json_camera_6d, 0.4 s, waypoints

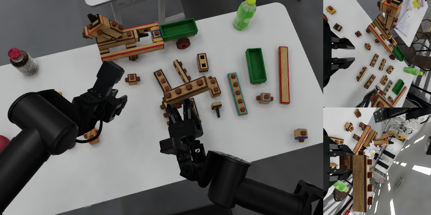R 48 -26 873, -20 -93 30, 84 -32 -44, 31. L -125 -30 875, 28 -24 93, 84 53 -12, 24. Camera 1045, 0 -28 -96
{"right": {"position": [0.048, -0.026, 0.873], "rotation": [-0.506, -0.160, -0.848, 0.839, -0.319, -0.441], "gripper": 0.031}, "left": {"position": [-0.125, -0.030, 0.875], "rotation": [0.468, -0.811, -0.351, 0.837, 0.534, -0.118], "gripper": 0.024}}

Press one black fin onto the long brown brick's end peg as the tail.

{"right": {"position": [0.023, -0.028, 0.875], "rotation": [-0.354, -0.348, -0.868, 0.813, -0.574, -0.101], "gripper": 0.000}, "left": {"position": [-0.186, -0.026, 0.918], "rotation": [0.107, -0.953, -0.282, 0.992, 0.120, -0.027], "gripper": 0.024}}
